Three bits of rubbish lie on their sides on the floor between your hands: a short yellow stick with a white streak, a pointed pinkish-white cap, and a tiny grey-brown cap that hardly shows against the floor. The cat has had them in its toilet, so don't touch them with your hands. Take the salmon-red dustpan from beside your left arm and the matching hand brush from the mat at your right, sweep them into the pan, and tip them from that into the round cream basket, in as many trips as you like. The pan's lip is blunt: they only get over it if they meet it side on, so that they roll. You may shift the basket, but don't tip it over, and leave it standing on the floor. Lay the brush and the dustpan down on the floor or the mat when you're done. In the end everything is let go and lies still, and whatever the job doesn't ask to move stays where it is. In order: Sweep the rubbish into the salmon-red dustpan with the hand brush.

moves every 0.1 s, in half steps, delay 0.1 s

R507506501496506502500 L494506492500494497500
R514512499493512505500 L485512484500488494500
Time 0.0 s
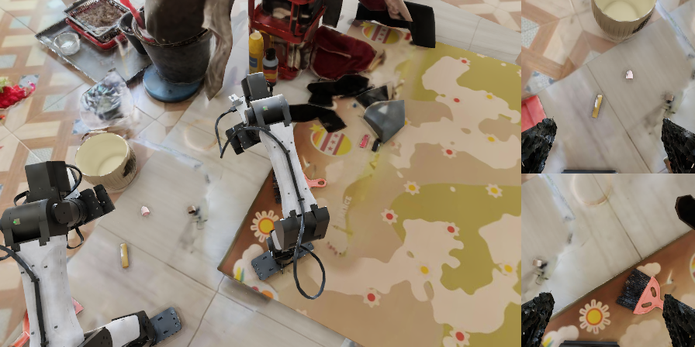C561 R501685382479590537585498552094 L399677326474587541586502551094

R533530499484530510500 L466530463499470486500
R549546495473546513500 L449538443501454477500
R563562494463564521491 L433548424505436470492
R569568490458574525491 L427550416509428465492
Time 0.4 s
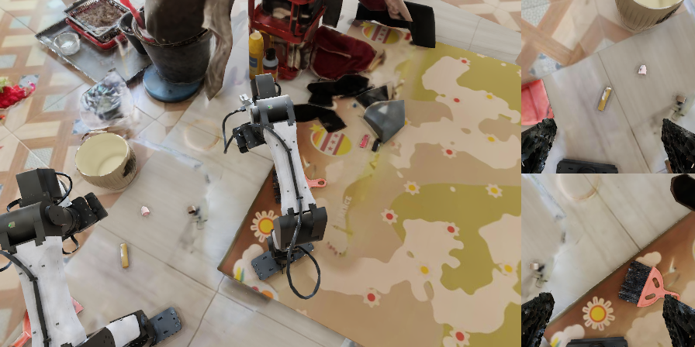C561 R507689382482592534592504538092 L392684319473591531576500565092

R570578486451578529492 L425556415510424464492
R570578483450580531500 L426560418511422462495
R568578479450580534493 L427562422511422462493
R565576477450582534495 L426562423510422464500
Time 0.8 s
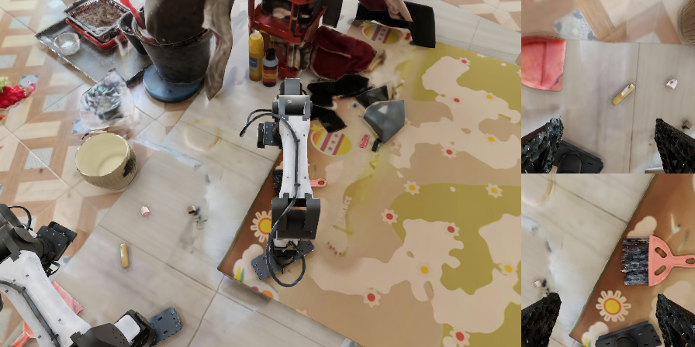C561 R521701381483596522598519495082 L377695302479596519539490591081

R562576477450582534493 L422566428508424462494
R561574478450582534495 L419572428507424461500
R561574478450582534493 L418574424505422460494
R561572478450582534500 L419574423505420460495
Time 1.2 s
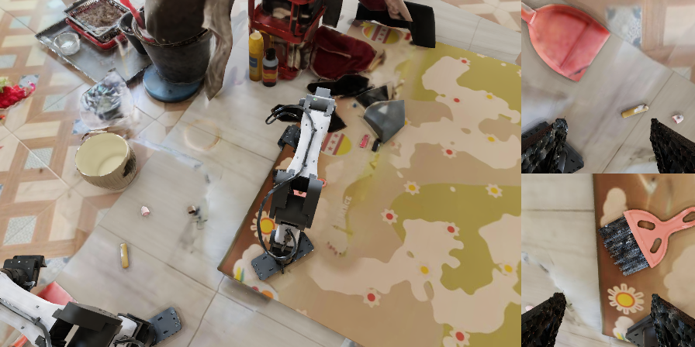C561 R533712378476597510583525450073 L363706286491599513494487599074

R558572478450582534494 L417572421506420463493
R558570478450582534500 L413564423506418466500
R552564482454580532494 L414552429503422471495
R550556485456576530500 L420548434503426471500
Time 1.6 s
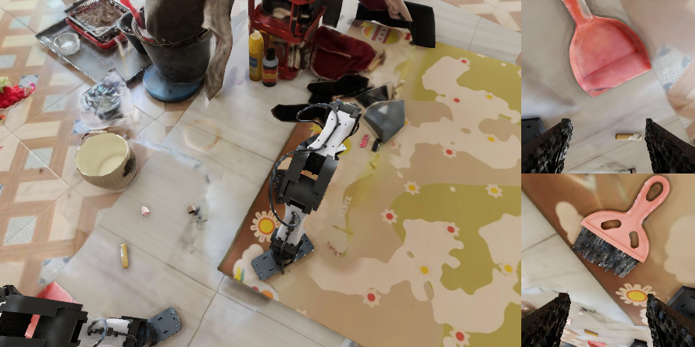C561 R544726376463593498546517413065 L347721269508599512447494585065

R539542491465564525500 L438540447504438474500
R534530497472556521500 L453532457502446476500
R520514498480542517500 L474518475503460481500
R511504499485530514500 L489508485503470484500
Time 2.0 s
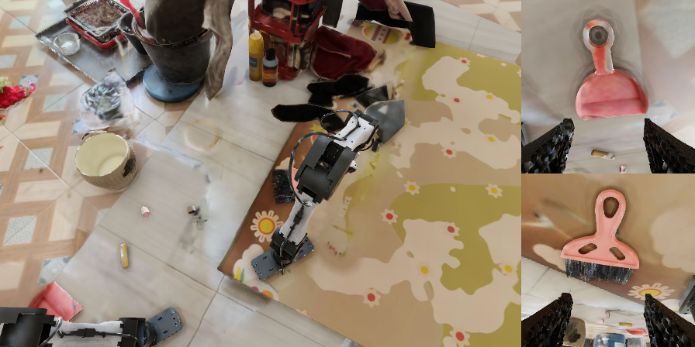C561 R550733375455589496520506402063 L337728261513598514427500569063

R501496498490520512500 L504500495505480485500
R495492496491512511500 L510496501503486487500
R493492496492508509500 L513496503503490487500
R492492493494506510500 L517496504503492487500
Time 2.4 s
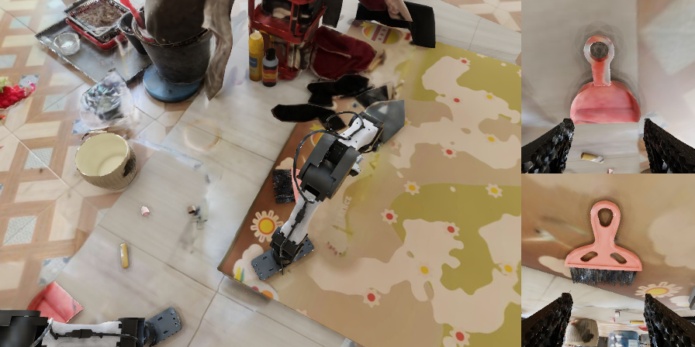C561 R551734376453588497512503401063 L334729259513598514422501563063

R492492493494506510500 L517496504505494488500
R492492493494506510500 L517498504505494488500
R491492492494506510500 L517498504505496488500
R489490488493504508500 L516498503503496490500
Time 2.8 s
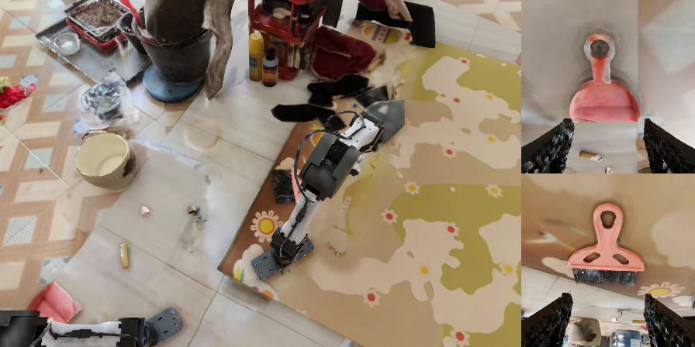C561 R552734377452588498510504401063 L335729259514598515421502561063

R489492488495502506500 L513498500502498491500
R492494491496500505500 L508498499
R495496493
R498498496
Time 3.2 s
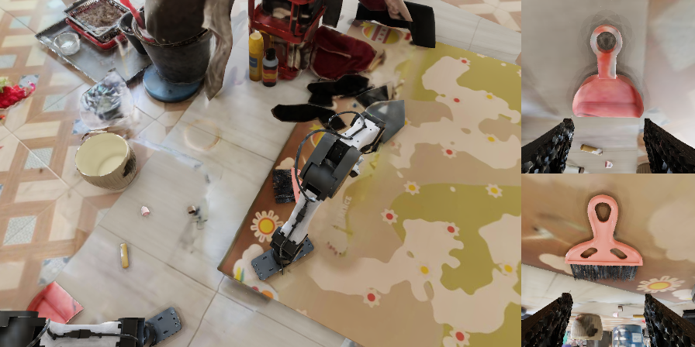C561 R550732375449586497509501400063 L336729259518597517420505560063

hold
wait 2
R499510502 L497512497
R497522503 L495522496
R495552506 L492552491499498502500
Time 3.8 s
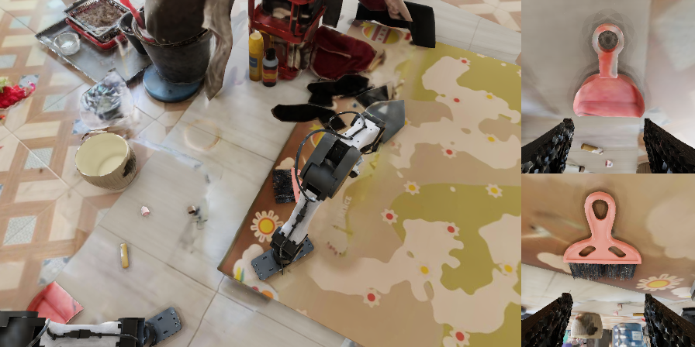C561 R550732375449586497509501400063 L336729259519597517420505560063

R492582509 L489580488
R491602513501500498500 L486598485499496504500
R494606519 L479600487499496507500
R499592523505500494493 L475584489498498511493
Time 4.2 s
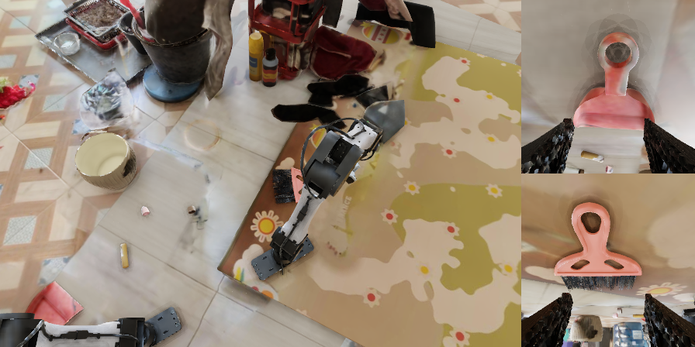C561 R549741374447585495508498400063 L338739258523596518419508559063

R500578521507500492493 L474568494498500514493
R500560518507498492495 L477550496497500513495
R497546513507498495500 L481538497498500511500
R495534512507498495500 L484528497498500509500
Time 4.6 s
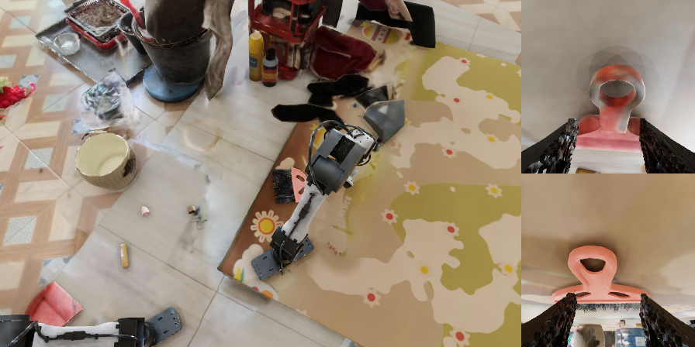C561 R550751376448585496506499400055 L336748257520596518419506558055

R492526509 L489522498499500507500
R492522506 L491518498
R492520506 L494516498
R490520505 L496514499
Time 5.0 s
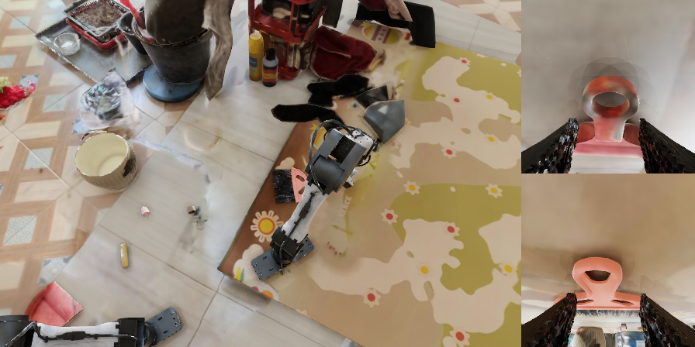C561 R550752376449586497506501400055 L335749257519597518419505558055

R490518505 L496514499
R492514503 L496510499
R496510505 L494506500
R499506502 L496504499
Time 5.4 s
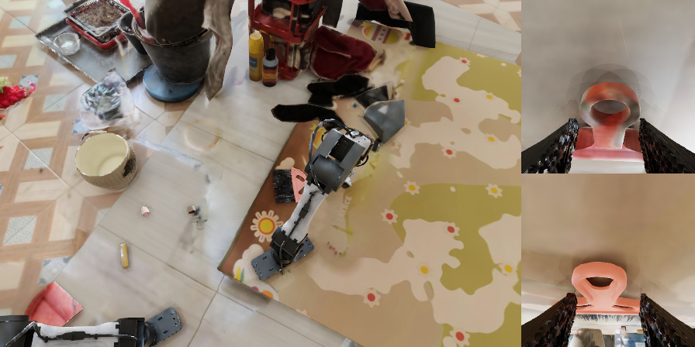C561 R549754376449586498507501400055 L335751257518597518418504558055

hold
hold
hold
hold
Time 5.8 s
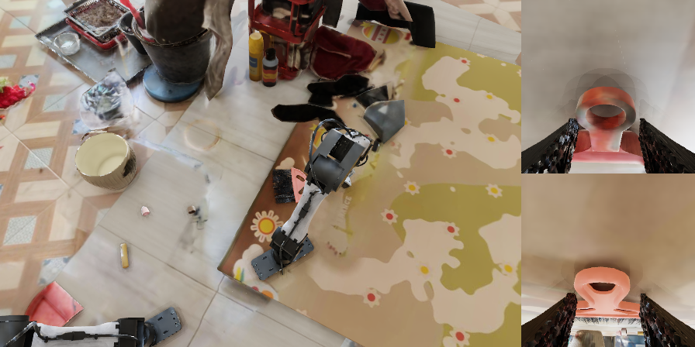C561 R549754377450586498507502400055 L335751257517597518418504558055

R498500499497500500460 L503500500498500499460
R498500499497500500460 L503500500498500499460
R500500500499500502465 L503500500498500499465
R500500500500500500472 L503500500498500499470
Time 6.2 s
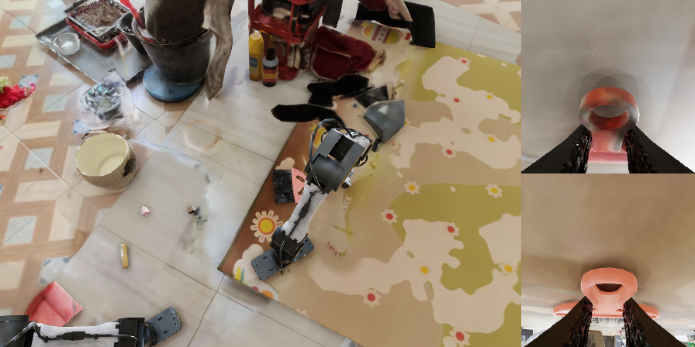C561 R549755377450586498507502400028 L335751257517597518418504558031

R500500500500500500472 L503500500498500499470
R500500500500500500472 L503500500498500499470
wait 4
R500480500 L502496501
R500460500 L502492501
R489414498500492494490 L502482501
R476370498502484489490 L500474500
R443340493510462469490 L502458501
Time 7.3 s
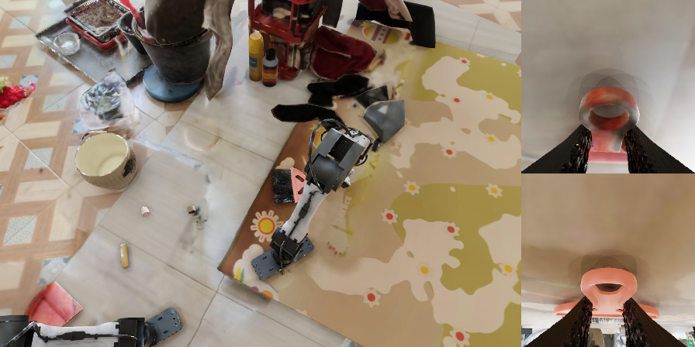C561 R548751377449586496509501400028 L335751257517597518418504557031

R414334484513442454490 L500442500
R393352469517430446490 L501432508500506503490
R390380459517426446490 L503426518500510503490
R400412451524428450490 L511432536499520504490
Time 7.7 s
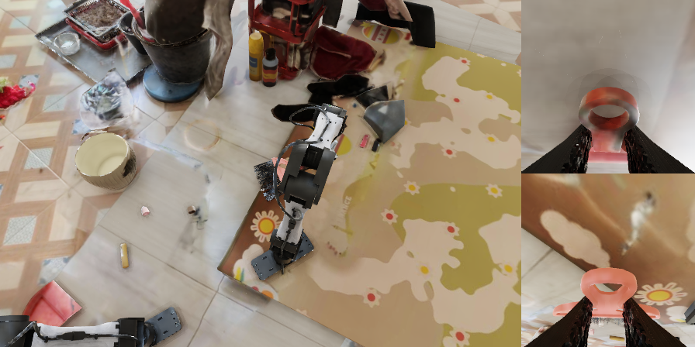C561 R532729379470595496542509410028 L335748257519597518418506557031

R408432450529428454490 L514432554499530507490
R411440456538426456490 L517436570499538510490
R415442470545426457490 L520444572501542508490
R415442480551424462490 L524452573499544507490
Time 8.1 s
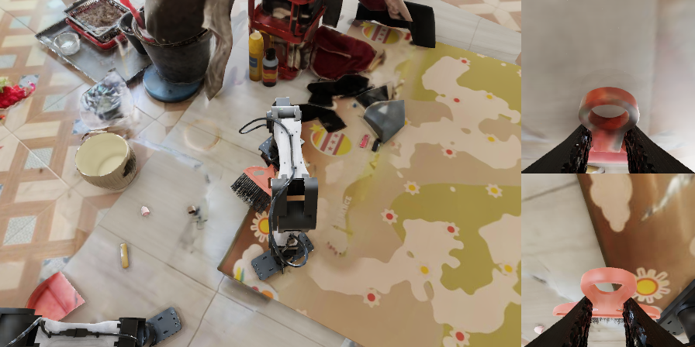C561 R513719371489599502578510438028 L337744266521597515426505567031

R414444490557424464490 L528458572499544507490
R413444497562424474490 L528458572499546507490
R409444499567422481490 L530458570499546507490
R403446499566422493490 L529460567499544507490
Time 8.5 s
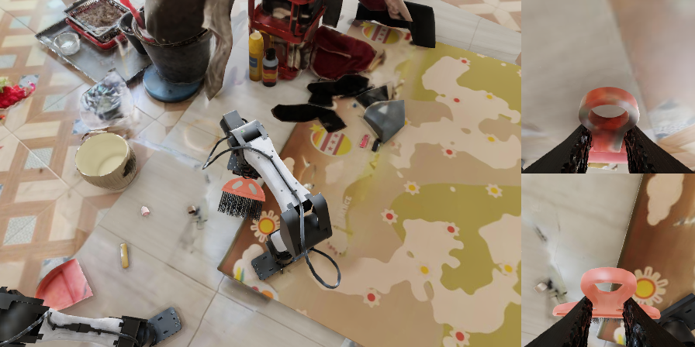C561 R496713365497598519598506483028 L339742279522597510442505581031

R396446498567420502490 L528462566499542507490
R389446494566420515490 L528464563499536507490
R380444492564416523490 L526468559499532510490
R373440489562416532490 L524472555499526510490
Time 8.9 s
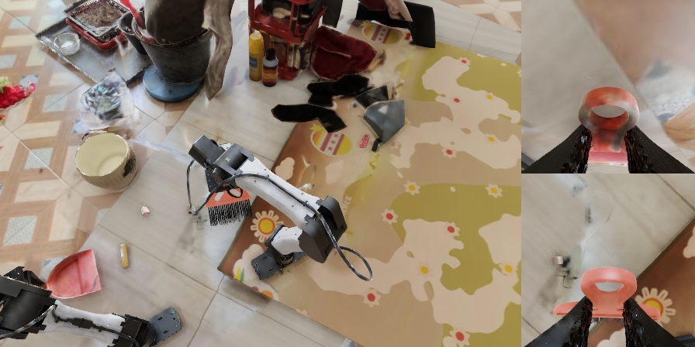C561 R480712359484592535595505532028 L344742291524597505458506591031

R364436486562414538490 L521478552500522513490
R356436477559412545490 L519484545501518514490
R350434469552408553490 L512488542503512515490
R345434457545406562490 L502490538503508518490
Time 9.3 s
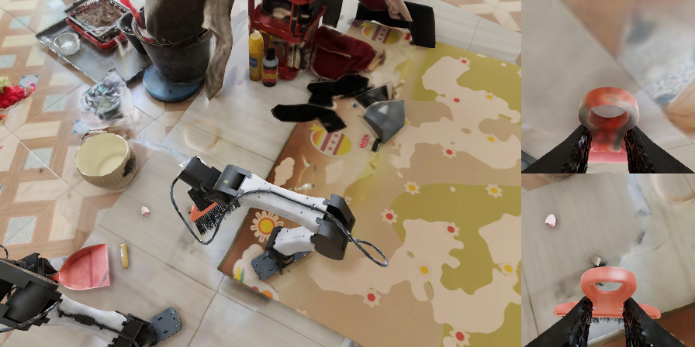C561 R460712352454582535565504576028 L350744299525597499470508595031

R340432444538404569490 L494490534503504518490
R337432429532402577490 L491488526504504517490
R335430419528400582490 L489488519505502515490
R337432413524400586490 L488490514505500515490
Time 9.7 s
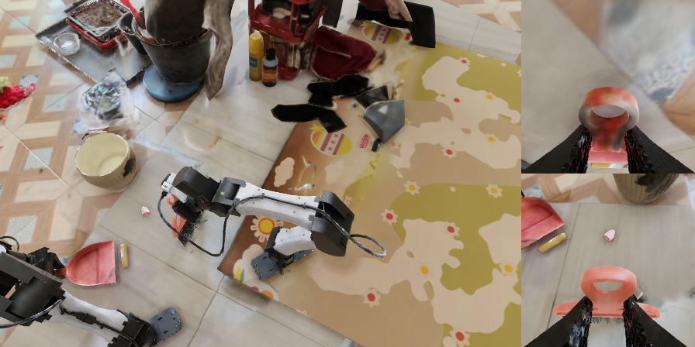C561 R440717343428568512524509597028 L351746302523597498472508596031

R344426409521402589490 L491492511504500514490
R362434421521418584490 L490490512507502514490
R383442434520434578490 L488490514507502514490
R411456456519456567490 L488488514507502514490
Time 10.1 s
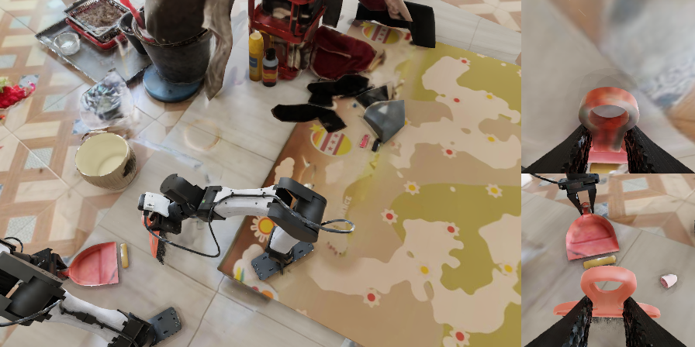C561 R421722332417553482486512598028 L352749302522597498471508595031

R437480472515474553490 L490488515505502512490
R459494486514486539490 L487490515507502514490
R475506495511494528490 L485490514505502515490
R487508500508498518490 L485488514504502514490
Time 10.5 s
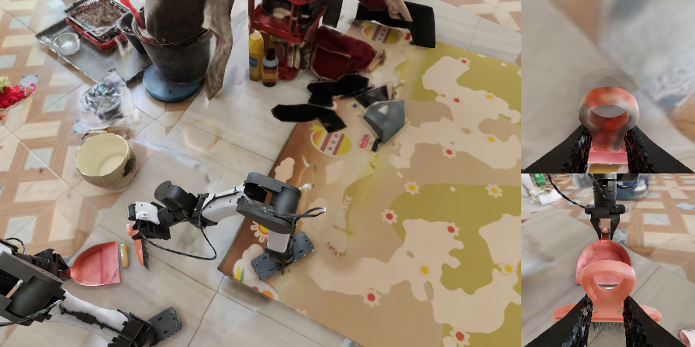C561 R410723327411536471470504595028 L353750302523597499471508595031

R495510503505500512490 L484486513504502514490
R499508504505502507490 L483484514503504515490
R502508504 L484484513504504514490
R502506504 L482484511504502514490
